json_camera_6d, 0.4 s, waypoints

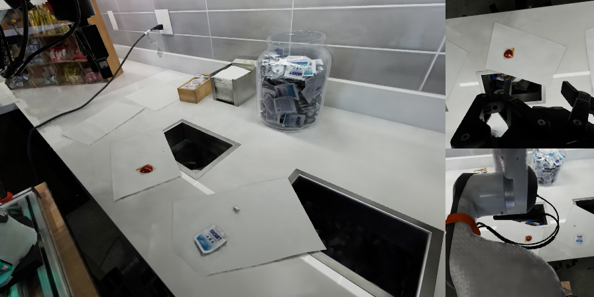R -283 -176 514, 12 79 60, -64 -40 65, 83. Camera 404, -11 -79 -61
{"arm": {"position": [-0.283, -0.176, 0.514], "rotation": [-0.757, 0.463, -0.461, -0.643, -0.399, 0.653], "gripper": 0.083}}

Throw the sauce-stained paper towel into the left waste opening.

{"arm": {"position": [-0.290, -0.149, 0.578], "rotation": [-0.809, 0.427, -0.404, -0.576, -0.443, 0.687], "gripper": 0.066}}
